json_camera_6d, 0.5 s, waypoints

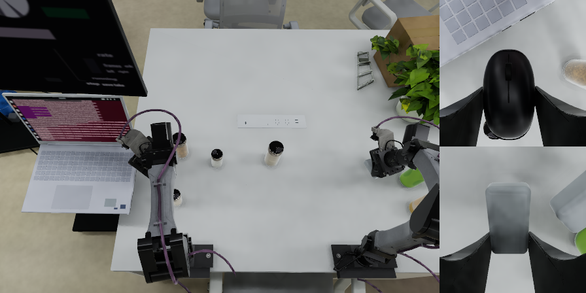R 585 92 1064, -13 16 98, 94 -30 17, 40. L -229 65 964, -57 6 82, 49 -78 39, 55. Camera 1064, 1 -46 -89
{"right": {"position": [0.585, 0.092, 1.064], "rotation": [-0.317, -0.942, 0.112, 0.940, -0.296, 0.171], "gripper": 0.040}, "left": {"position": [-0.229, 0.065, 0.964], "rotation": [-0.658, -0.625, -0.420, 0.488, -0.778, 0.395], "gripper": 0.055}}

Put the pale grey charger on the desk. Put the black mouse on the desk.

{"right": {"position": [0.585, 0.092, 1.064], "rotation": [-0.318, -0.941, 0.112, 0.939, -0.297, 0.171], "gripper": 0.000}, "left": {"position": [-0.097, 0.101, 1.003], "rotation": [-0.460, -0.841, -0.284, 0.794, -0.533, 0.292], "gripper": 0.014}}
